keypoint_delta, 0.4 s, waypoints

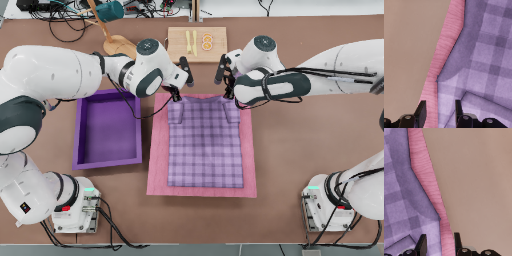R 146 904 504, -20 98 6, 27 0 96, 35. L -73 898 491, 19 98 6, 28 1 -96, 36. Camera 1038, -1 94 35, 100 1 0

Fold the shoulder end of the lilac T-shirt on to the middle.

R498517494499499498503499506 L511523504503499497498499505
